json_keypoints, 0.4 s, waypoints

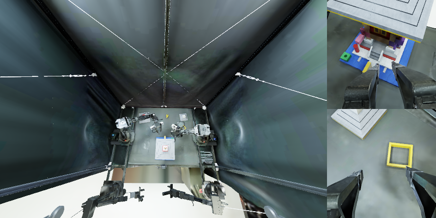R 119 -198 79, 51 -50 -70, -70 -71 -1, 63. L 24 45 176, -78 -34 -52, -43 90 5, 18. Camera -180 15 1234, 43 -1 -90, 1 -100 1
{"right": {"points": [57.7, -139.0, 163.1, 148.2, -168.7, 79.1, 89.7, -228.1, 78.5]}, "left": {"points": [118.2, 85.3, 237.9, 15.9, 61.8, 176.7, 32.2, 27.3, 174.7]}}

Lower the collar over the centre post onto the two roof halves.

{"right": {"points": [54.9, -160.0, 118.6, 142.4, -211.3, 41.9, 73.3, -259.8, 41.9]}, "left": {"points": [118.2, 85.3, 237.9, 15.8, 62.1, 176.8, 32.3, 27.0, 174.6]}}
